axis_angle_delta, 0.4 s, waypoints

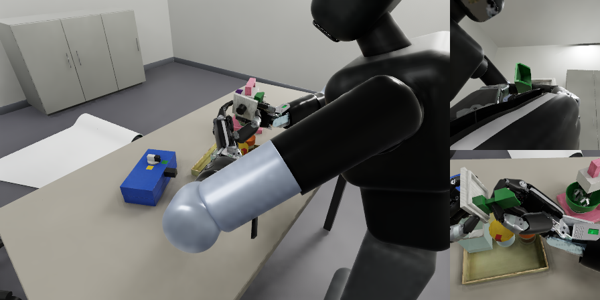R 288 18 203, -32 64 70, 95 26 19, 6, tips 1 37 138, -7 62 128, -10 40 76, -28 43 76, -45 48 72. L 306 55 196, 7 -89 45, 97 17 18, 63, tips -21 -2 143, -11 73 131, 0 49 79, 16 48 69, 34 54 70. Camera -32 591 496, 49 -67 -56, -81 -59 0

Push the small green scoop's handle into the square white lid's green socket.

right position: 0.0 0.0 0.0; rotation: 0.59 0.10 -0.80 0.3; gripper: 2.6; thumb: -0.1 -0.8 0.3; index: -0.1 0.5 0.3; middle: 0.0 0.0 0.0; ring: 0.0 0.0 0.0
left position: 0.0 0.0 0.0; gripper: 1.9; thumb: 0.0 0.0 0.0; index: 0.0 0.1 0.0; middle: 0.0 0.0 0.0
